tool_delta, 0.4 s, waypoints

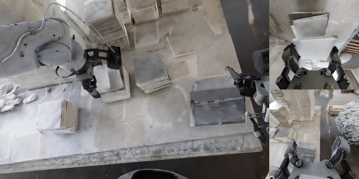R 155 490 245, -17 27 95, 99 1 17, 120. L -300 609 293, 0 100 0, 14 0 -99, 107. Camera 732, -24 90 37, 97 26 0

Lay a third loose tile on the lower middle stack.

L534487512500501500472
